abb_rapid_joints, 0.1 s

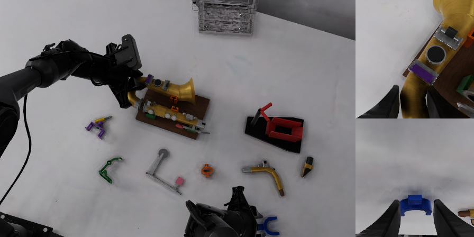R joints 52 110 -44 -38 56 -30, 211 -194 23, 25 -56 -79, 91 41 0, 32. L joints -3 117 -69 -59 36 100, 442 184 62, 36 -49 -79, -82 -57 -1, 28. Camera 91 -45 899, 32 12 -94, 34 -94 0
T_ROB_R: MoveAbsJ [52.2,110.4,-44.3,-38.3,56.1,-29.5], vmax, fine, tool0;
T_ROB_R: g_MoveTo 31.7;
T_ROB_L: MoveAbsJ [-3.2,117.1,-69.0,-59.2,36.3,100.2], vmax, fine, tool0;
T_ROB_L: g_MoveTo 27.7;

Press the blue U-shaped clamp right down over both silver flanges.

T_ROB_R: MoveAbsJ [51.1,111.0,-43.1,-39.1,53.9,-28.9], vmax, fine, tool0;
T_ROB_R: g_MoveTo 31.6;
T_ROB_L: g_MoveTo 0.0;
